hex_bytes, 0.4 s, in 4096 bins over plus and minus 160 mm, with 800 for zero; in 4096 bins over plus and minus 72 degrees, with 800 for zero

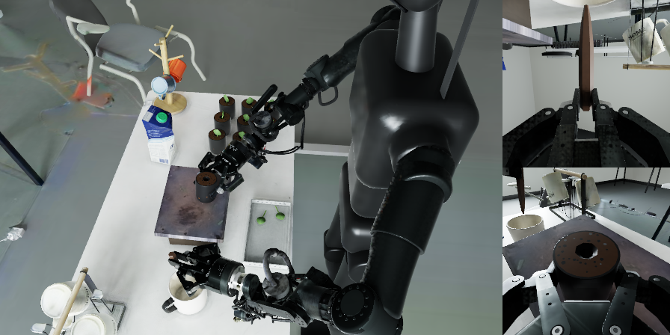R -133 929 772, -65 31 -69, -73 -1 68, 63. L -172 859 501, -86 24 44, -46 0 -89, 17. Camera 1057, 0 73 68, 100 0 0

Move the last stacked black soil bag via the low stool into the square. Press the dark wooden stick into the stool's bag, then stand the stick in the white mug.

80080080080080080068994F7F786F8027FB801F6E
